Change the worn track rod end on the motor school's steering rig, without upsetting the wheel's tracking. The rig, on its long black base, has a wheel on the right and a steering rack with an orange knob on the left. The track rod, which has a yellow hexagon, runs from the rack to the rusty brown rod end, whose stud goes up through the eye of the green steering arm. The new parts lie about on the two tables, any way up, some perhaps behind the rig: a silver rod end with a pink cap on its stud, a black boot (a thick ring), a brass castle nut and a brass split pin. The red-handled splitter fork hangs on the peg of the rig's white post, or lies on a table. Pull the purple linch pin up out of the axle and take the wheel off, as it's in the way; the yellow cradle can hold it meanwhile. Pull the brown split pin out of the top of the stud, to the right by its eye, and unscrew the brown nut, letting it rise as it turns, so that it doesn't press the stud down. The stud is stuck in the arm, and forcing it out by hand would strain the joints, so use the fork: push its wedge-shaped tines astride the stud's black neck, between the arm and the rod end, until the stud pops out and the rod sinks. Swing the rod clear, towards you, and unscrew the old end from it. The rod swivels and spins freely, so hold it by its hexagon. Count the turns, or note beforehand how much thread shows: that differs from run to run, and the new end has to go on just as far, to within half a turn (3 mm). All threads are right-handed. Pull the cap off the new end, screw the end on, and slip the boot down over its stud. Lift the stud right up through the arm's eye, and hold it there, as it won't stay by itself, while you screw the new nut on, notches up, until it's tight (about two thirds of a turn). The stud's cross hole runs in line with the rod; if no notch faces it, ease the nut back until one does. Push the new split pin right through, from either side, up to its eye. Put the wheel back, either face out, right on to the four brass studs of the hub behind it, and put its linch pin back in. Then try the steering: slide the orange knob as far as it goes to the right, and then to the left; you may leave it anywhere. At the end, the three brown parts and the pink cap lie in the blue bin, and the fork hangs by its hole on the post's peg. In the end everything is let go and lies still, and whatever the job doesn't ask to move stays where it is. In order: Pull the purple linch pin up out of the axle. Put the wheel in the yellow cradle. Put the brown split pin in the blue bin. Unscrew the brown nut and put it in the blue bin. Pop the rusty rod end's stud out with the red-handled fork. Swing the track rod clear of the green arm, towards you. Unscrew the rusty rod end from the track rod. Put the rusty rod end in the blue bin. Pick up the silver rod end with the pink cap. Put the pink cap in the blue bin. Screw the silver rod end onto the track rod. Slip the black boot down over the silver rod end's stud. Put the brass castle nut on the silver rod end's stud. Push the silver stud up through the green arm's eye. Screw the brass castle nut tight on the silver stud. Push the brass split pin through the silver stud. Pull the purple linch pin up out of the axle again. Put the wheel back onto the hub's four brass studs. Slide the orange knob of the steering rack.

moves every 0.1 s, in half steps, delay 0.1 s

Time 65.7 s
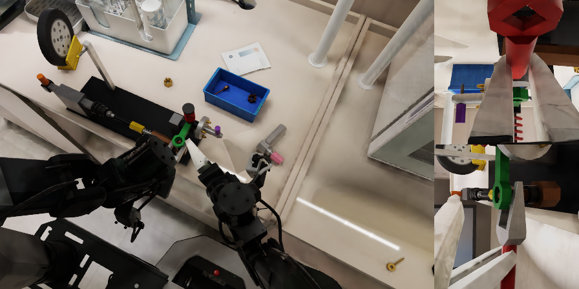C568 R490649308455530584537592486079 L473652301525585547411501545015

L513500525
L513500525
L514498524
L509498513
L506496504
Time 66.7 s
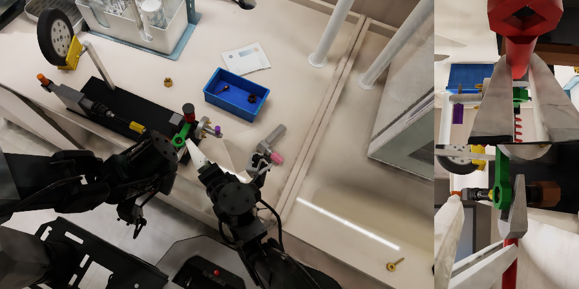C568 R490649308455530584537592486079 L472652300525585547410501544015

L476500447
L478500453
L484500463
L492500479
L498500492
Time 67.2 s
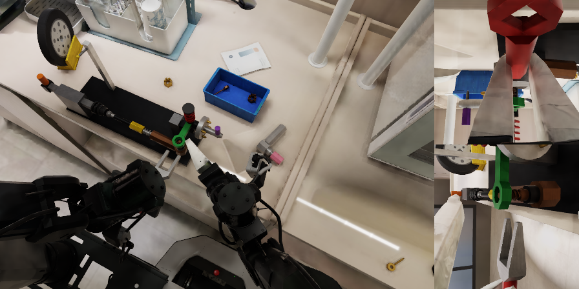C568 R490649308455530584537592486079 L468652290525584547411501545015

hold
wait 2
L501506506
L504512512
L509516522
L513518529501498502490
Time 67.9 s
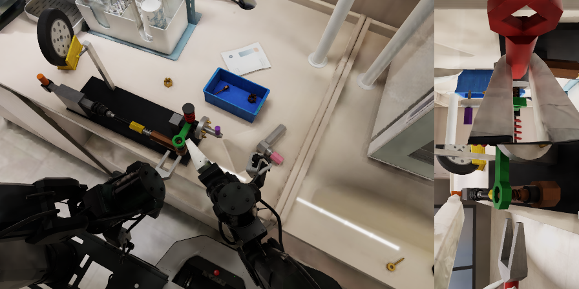C568 R490649308455530584537592486079 L469653292526584548411502545015

L515510535
L517504538
L517504534
L514508527
L508518512
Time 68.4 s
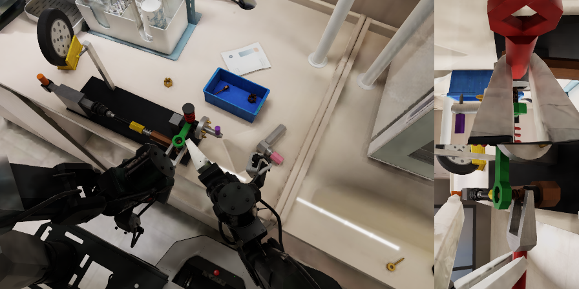C568 R490649308455530584537592486079 L472656299524584549410500544015

L504526503
L496524493
L490522485
L479514463
L469508444494502505490
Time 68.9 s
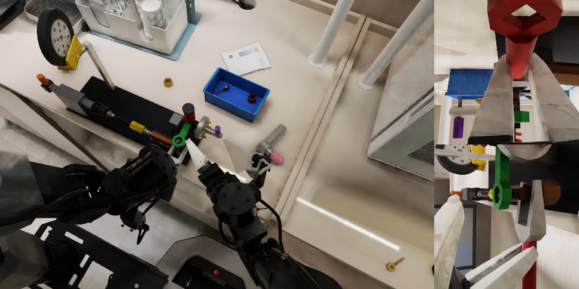C568 R490649308455530584537592486079 L473658299526582551410502543015

L470504446494504505490
L480498461
L493496481
L499498494
hold
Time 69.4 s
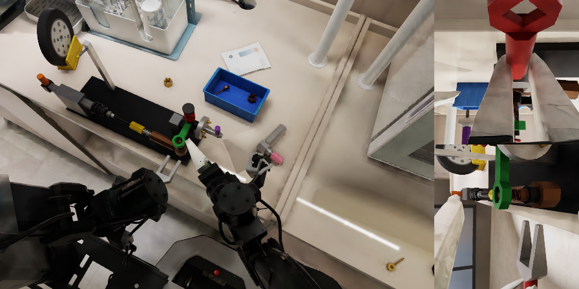C568 R490649308455530584537592486079 L468659290525584548410501545015

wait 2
L496478493
L494458488500498500490
L489418483500490491490
L484394481496484484490
L476396497493470472490
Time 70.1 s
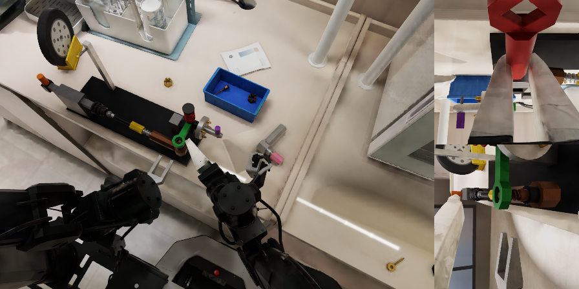C568 R490649308455530584537592486079 L464647287522585548407503538015

L473410514488456463490
L470436529485450463490
L468450534485448463490
L468462539485446463490
L469466540484446463490
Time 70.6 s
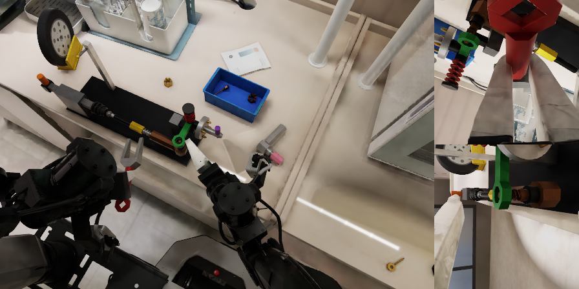C568 R490649308455530584537592486079 L457633292529583548406535496015

L470470542485448463490
L469472545485448463490
L468476548486448460490
L469476549486448460490
L468480548486448460490
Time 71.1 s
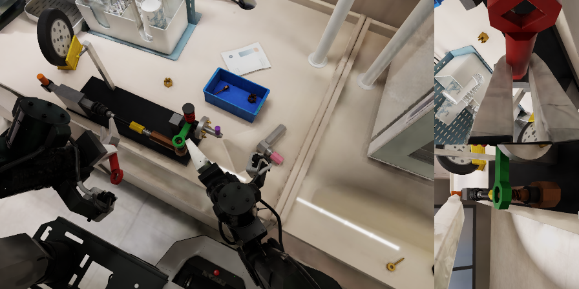C568 R490649308455530584537592486079 L450627302534580550434558452015

L468482548486450460490
L467482550488450459490
L466482549486450460490
L466484549486450460490
L466484549486450460490
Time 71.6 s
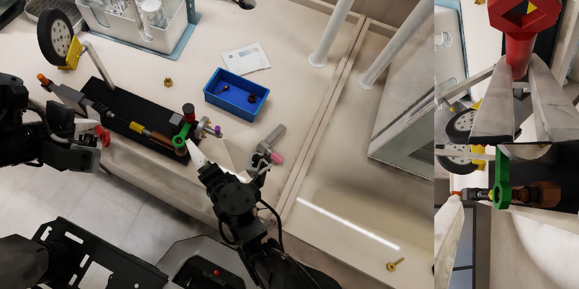C568 R490649308455530584537592486079 L443623312539573556485565425015

L467482550488452459490
L467482550488452459490
L467484550487454457490
L467484550489456456490
L466488553491454455490
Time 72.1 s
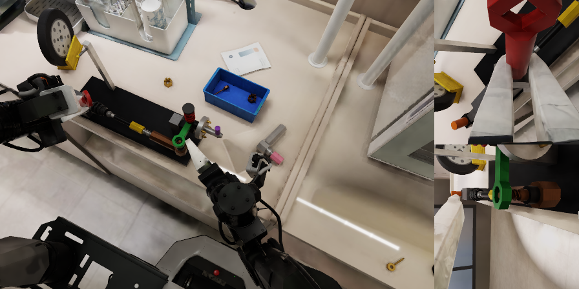C568 R490649308455530584537592486079 L436619324540566564541549423015

L466492553491456455490
L469500554491458455490
L467506555490458454490
L473522561492460453490
L475538566493462454490
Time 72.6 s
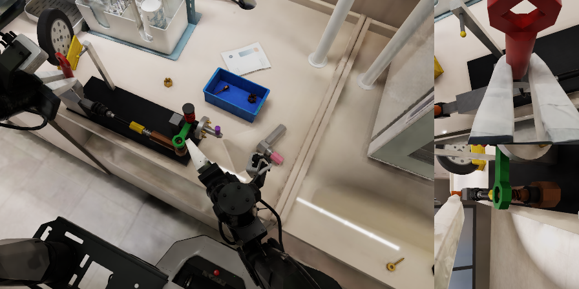C568 R490649308455530584537592486079 L428618338538554575582518445015

L491574561493474468490
L503598555495484480490
L510594538495492489490
L514578522495498494490
L508538512
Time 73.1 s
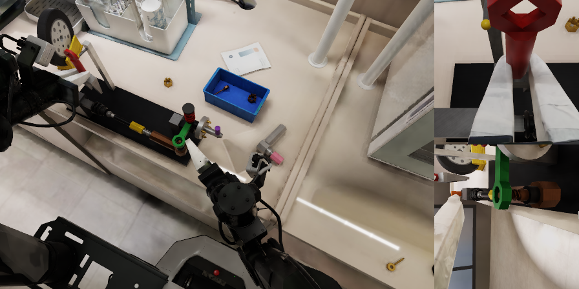C568 R490649308455530584537592486079 L428636350536550578591500458015

L505514504
hold
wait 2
L496504505
L490510507
L482520514
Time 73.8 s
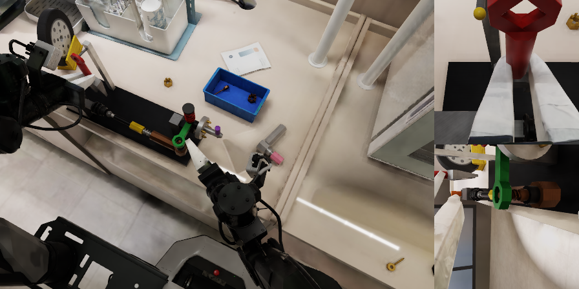C568 R490649308455530584537592486079 L428638351537550579591500458015

L474528520501502502490
L480526523
L489520526
L503510528
L510504529
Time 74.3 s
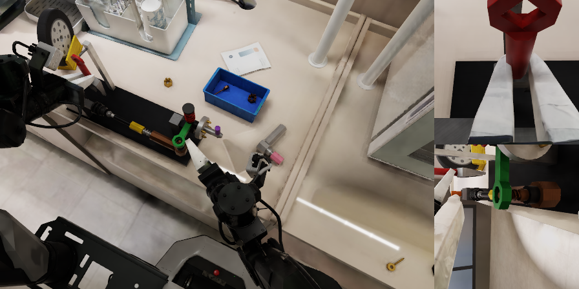C568 R490649308455530584537592486079 L425644356537551578590500457015

L512504523
L512510519
L505510511
L502508504
L502504499500500500518
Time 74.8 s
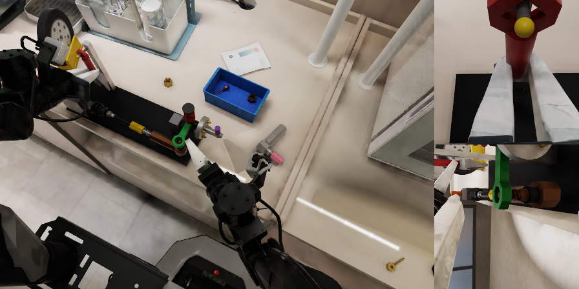C568 R490649308455530584537592486079 L427645359537550579590501457015

L502502499500500500518
L502502499499500498515
L499504498
L499504498
hold
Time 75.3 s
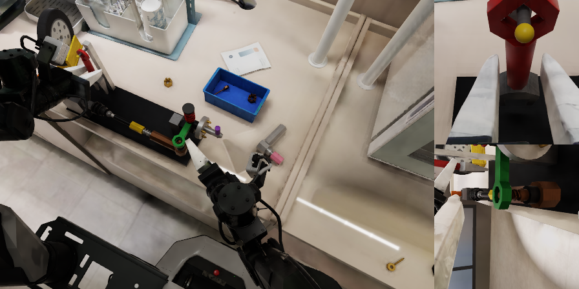C568 R490649308455530584537592486079 L427645360537549579590501457031

hold
L496496493
L492492488
L482478469
L474466453
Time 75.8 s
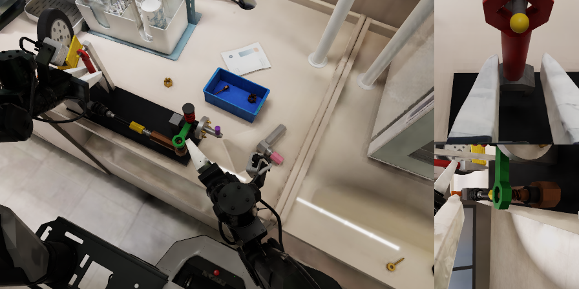C568 R490649308455530584537592486079 L426644357538550578590500457031

L473466455
L479472463
L488486481
L494496492
hold
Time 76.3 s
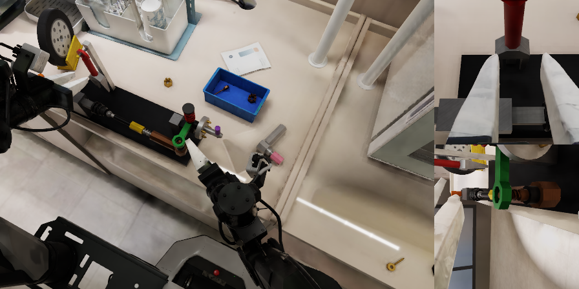C568 R490649308455530584537592486079 L422639350537549579590500457031

hold
hold
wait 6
R495498496505492493460 L514504493495510512508
R494498492512484485460 L527506486489520522508
R488494490520474474460 L544504480485532532505
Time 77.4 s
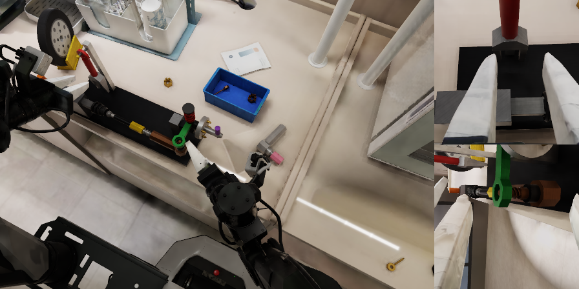C568 R489648307452529582542590493047 L424641347538557573587504451038

R485494488528466466460 L554504475484540539500
R482494487531464464465 L558510468484544539500
R485494488532468466482 L557510471483546538500
R485492488535468467500 L555510472483546538500
R483490488537466468500 L554508475485548537500
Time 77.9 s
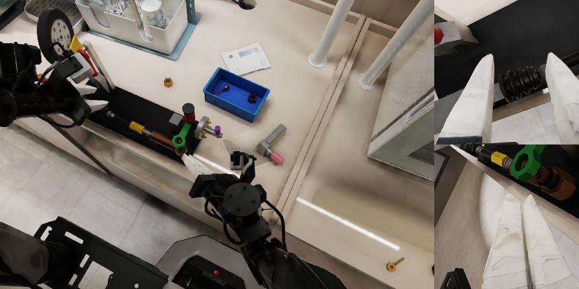C568 R483646303436525573565569533000 L436645339537579548558520421039

R484490490538468469500 L553512473486550534500
R484490490539470471500 L553514473485552532500
R484488490542470472500 L552514474485552532500
R484488490545470473500 L550512475485552532500
R483488493545470475500 L550512475484554531500
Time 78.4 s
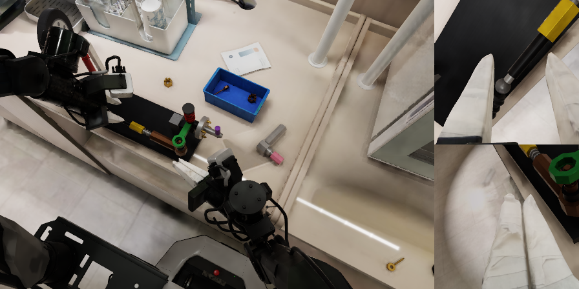C568 R478644300424521561564531570000 L447648331527594521511518402039

R483490493544470476500 L553512476486556530500
R488490495536478482500 L551514476485556528500
R492490497528484488500 L550514475484556526500
R495496498514492493500 L540512482489544522500
L531510486492532515500
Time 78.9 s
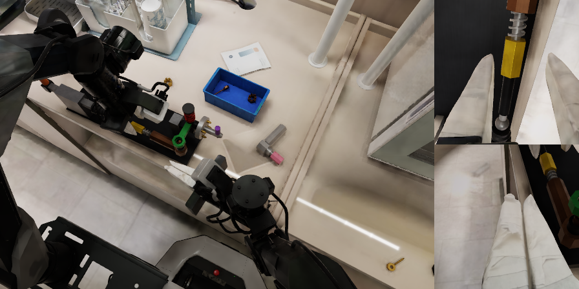C568 R475642298416517552553500585000 L457652324509600499464502407039

L517504494497516508500
L509500500
L504498503
hold
hold
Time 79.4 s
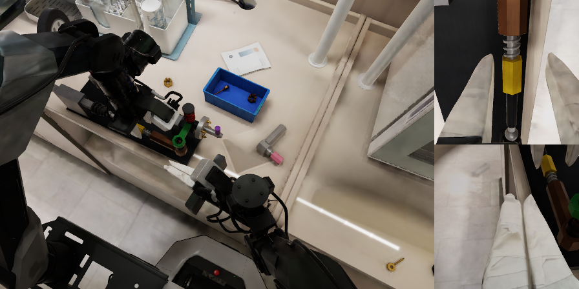C568 R475642298416517552553500585000 L459652323506600497457499410039

hold
hold
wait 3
L489506505502500499495
L480510510504500498495
L469520514504500498500
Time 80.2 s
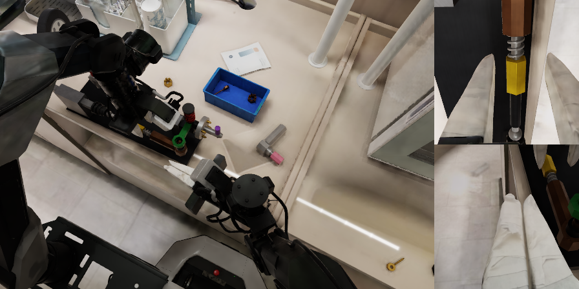C568 R475642298416517552553500585000 L458653324506600498456501410035

L460528518505500497500
L472534512
L486536503
L497530499
L500524496
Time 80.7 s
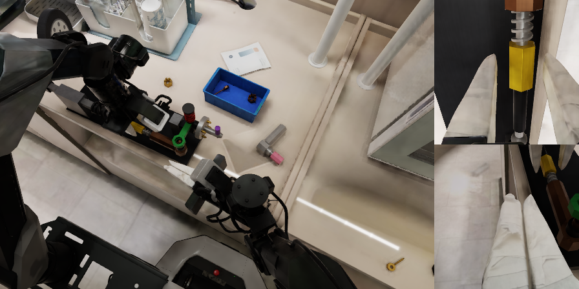C568 R475642298416517552553500585000 L454660327507600501456504410035

L501512497500500500465
L501506497500500500465
L499502498500500500479
L499502498500500500484
L499502498500500500484
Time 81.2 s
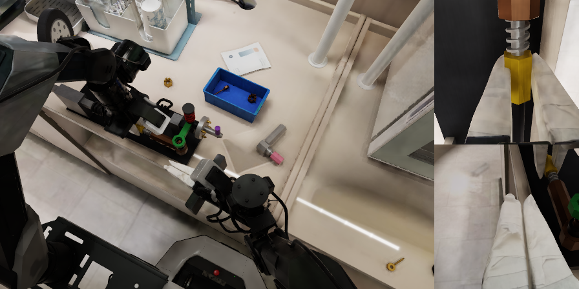C568 R475642298416517552553500585000 L454661327507600501456504410017

L499502498500500500484
hold
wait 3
L498500501
L495500503496500502490
L491502505494498505490
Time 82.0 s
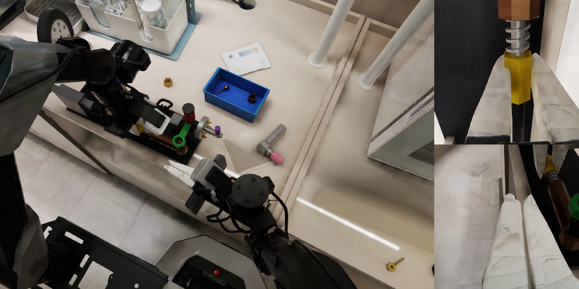C568 R475642298416517552553500585000 L454661327507600501456504410017

L489504505495498507490
L491508505501498511490
L490512503505498513490
L493506504505498511490
L495504503504498507490
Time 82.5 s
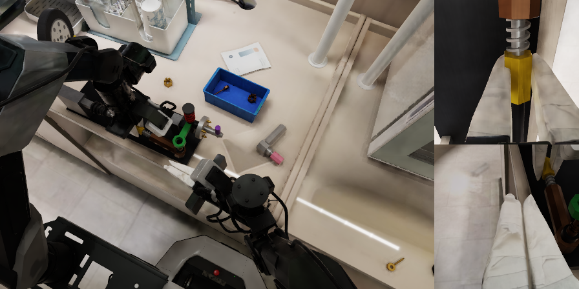C568 R475642298416517552553500585000 L453663327499600500456500410017

L495502503
L495502503
L494502501
L494502501
L494502501
L495502503
L495500503
L496502502
L496502502
L496500502
L496500502
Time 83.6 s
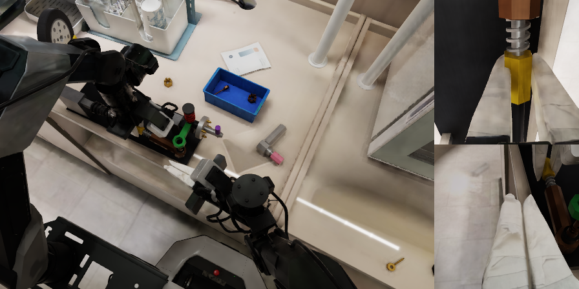C568 R475642298416517552553500585000 L453663327498600501456500410017

L496500502
L496500502
L495500498500506500490
L493498495500514500490
L489496488498524501490
L487496484499528498490
L490490485495528489490
L493482486488526481490
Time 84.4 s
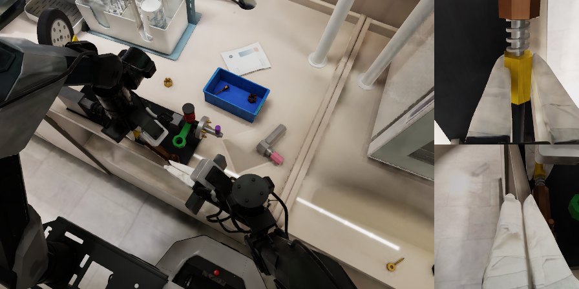C568 R475642298416517552553500585000 L450663324499600499439499421017

L494476488483522475490
L500470487479520472490
L499466489477516472490
L500464491474512471490
L500468496478508475490
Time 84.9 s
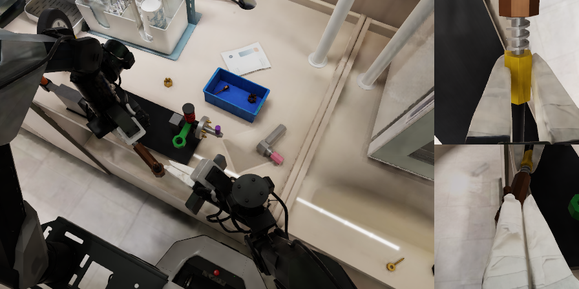C568 R475642298416517552553500585000 L448658320516596479425498434017

L501474497484506481490
L504482500492502488490
L505488502498498492490
L505490502
L507488501
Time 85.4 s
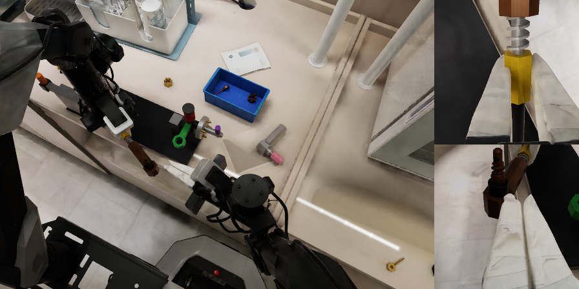C568 R475642298416517552553500585000 L447657320521593471423498436017

L511488499
L511488499
L508492498
L508492498
L506492499
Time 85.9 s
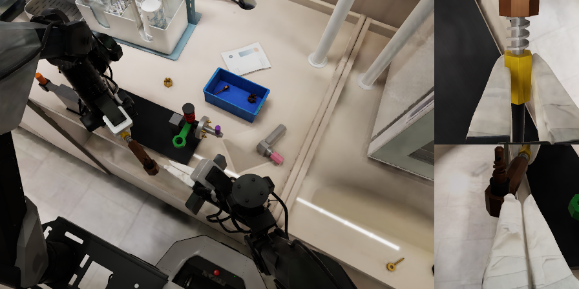C568 R475642298416517552553500585000 L447656320523593471424499435017

L504494500
L504494498
L504496498
L504496498
L504496498
L504496498
L504498498
hold
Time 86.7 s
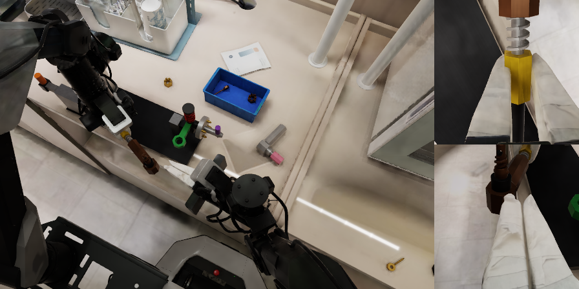C568 R475642298416517552553500585000 L447656320523593472424499435017

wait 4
R490502512502500504500
R480504522503498505500
R468510534
R461512542
R467506537
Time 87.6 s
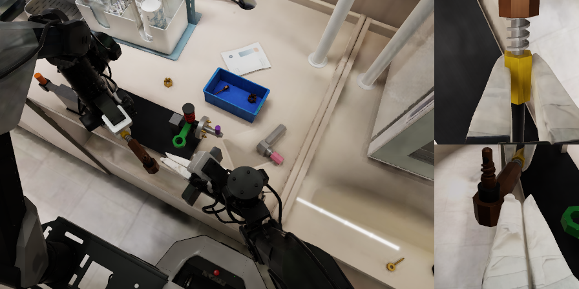C568 R471643305416515553553499585000 L447656320523593472424499435017

R472504525
R475492504
R474482489
R459480467
R449478456
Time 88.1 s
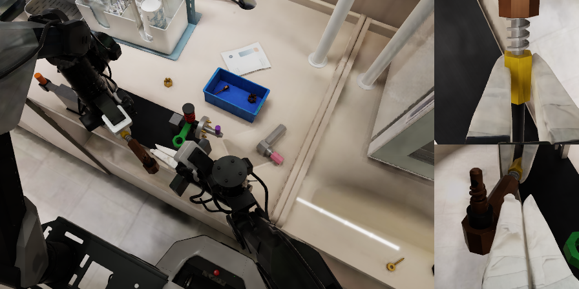C568 R465641306417514553554499584000 L447656320523593472424499435017

R445506449
R449530448
R466556455
R478572462
R503580483
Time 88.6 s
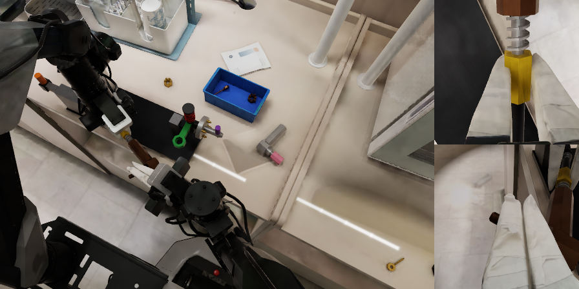C568 R455646296416513552552499585000 L448656320523593472424499435017

R519578497
R538564517 L496502502
R548550527 L496502502
R554524540 L496502502
R557506545 L496502502
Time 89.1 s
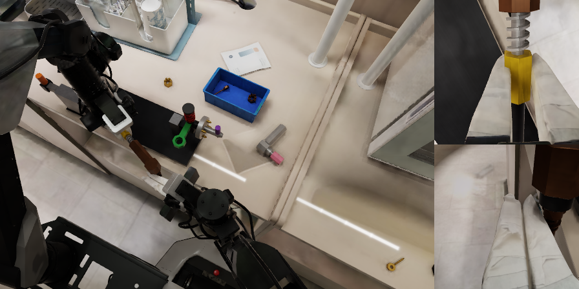C568 R462660299415515551552500586000 L448655320524593471424500435017

R548474545 L496502502
R541452544 L496502502
R522432529 L496502502
R508420521
R484424499
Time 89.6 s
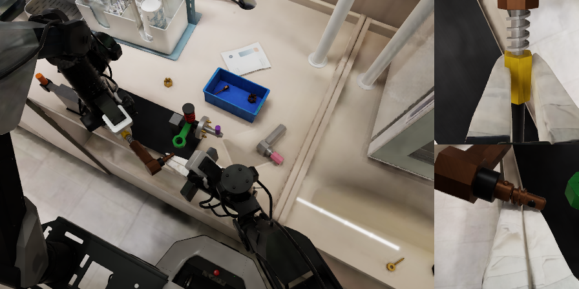C568 R471651308416516552553501585000 L448655320524593471424500435017

R468428485
R453446465
R443462455
R444496448
R446520447
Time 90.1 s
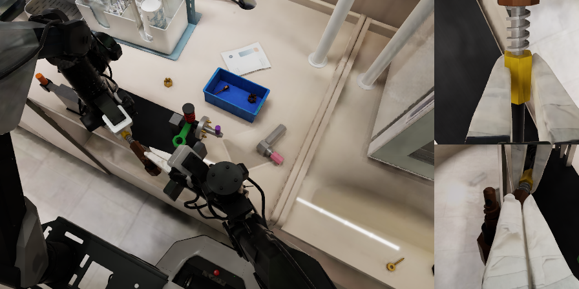C568 R462639302416513553553499584000 L448655320524593471424500435017

R459548451
R469562457
R492574475
R510580488
R528572506
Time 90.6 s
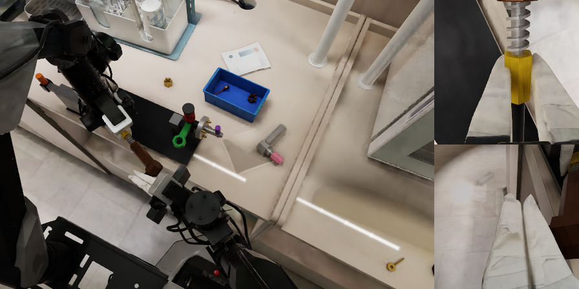C568 R456651294415513552552499585000 L448655320524593471424499435017

R539564520
R552538536
R557522541
R552486545
R546462546
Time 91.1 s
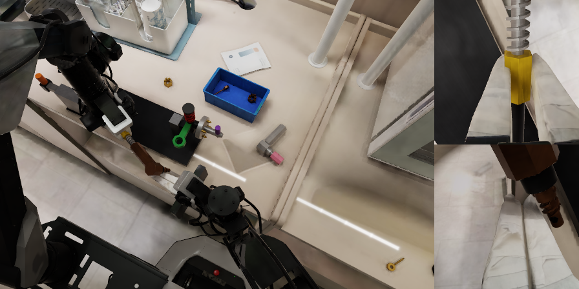C568 R467660301416516551552501585000 L448656320523593471424499436017

R530440536
R519426529
R495422507
R478424493
R472442485
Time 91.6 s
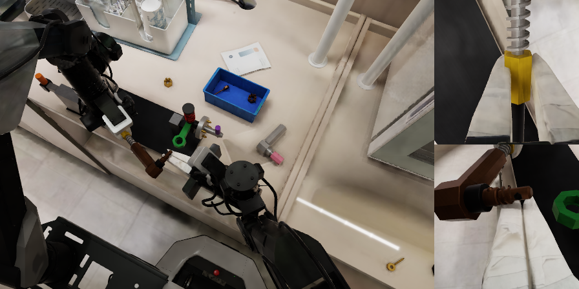C568 R472646307416516553553501585000 L448656320523593471424499436017

R469460478
R479484486
R489496492
R498502496
hold
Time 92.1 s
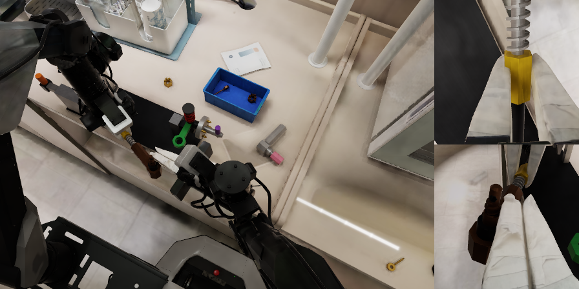C568 R468640304416514552553499585000 L448656320523593471424499436017

hold
R499502498
R499502498
hold
R486498487
R474494475497498499500
R457496459
R449498452
R452524450
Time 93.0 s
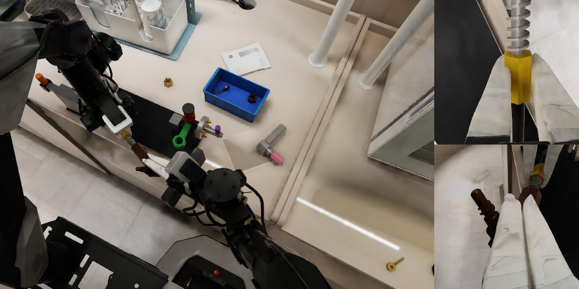C568 R462640299416515552553500585000 L448656320523593471424499435017

R460546453
R482566469
R498580479
R520576499
R535568511
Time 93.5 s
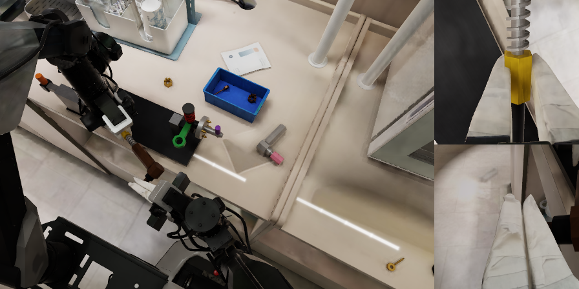C568 R456653291415515550551500586000 L448656320524593471424500435017

R551548530
R558532543
R557500550
R553478552
R541452546
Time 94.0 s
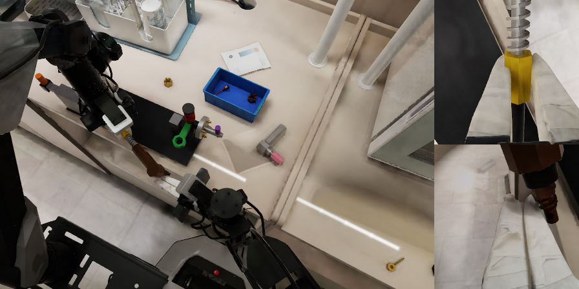C568 R468660299415517550551502586000 L448656320524593472424500435017

R532434540
R507420523
R490418507
R472426489
R458438474
